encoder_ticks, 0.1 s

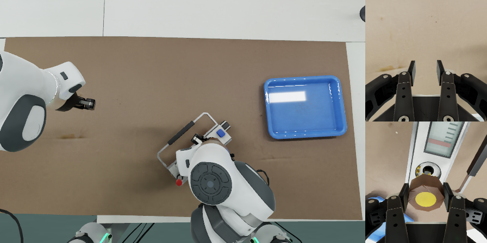R joints 31 -6 8 -120 -15 116 -98, 434 -109 202, 16 -16 -97, 57 82 -4, 49. L joints -13 0 -3 -107 0 109 -2, 561 318 224, 0 0 -100, -15 -99 0, 36. Camera 440 -9 867, 11 1 -99, 1 -100 0
2405,1977,2139,678,1877,3369,929,49,1901,2050,2015,830,2050,3286,2029,36

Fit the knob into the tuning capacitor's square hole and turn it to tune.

2401,1980,2138,669,1877,3391,928,9,1901,2050,2015,830,2050,3286,2029,36
